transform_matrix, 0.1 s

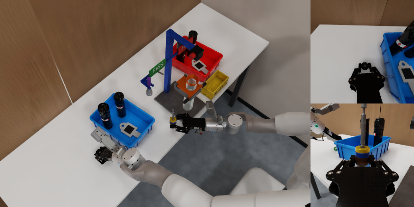R 535 102 79, 76 65 -1, 65 -76 0, 30. L 684 397 28, 75 13 -65, 17 -99 -1, 29. Camera 168 610 1183, 37 -40 -84, -73 -68 0
right matrix: 0.006 0.649 0.761 0.535 0.003 -0.761 0.649 0.102 1.000 -0.001 -0.006 0.079; gripper: 0.030
left matrix: 0.642 0.170 0.747 0.684 0.105 -0.985 0.133 0.397 0.759 -0.007 -0.651 0.028; gripper: 0.029

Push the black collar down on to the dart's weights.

right matrix: 0.004 0.649 0.761 0.535 0.003 -0.761 0.649 0.103 1.000 0.000 -0.006 0.079; gripper: 0.000
left matrix: 0.640 0.083 0.764 0.673 0.049 -0.997 0.067 0.375 0.767 -0.005 -0.642 0.073; gripper: 0.000
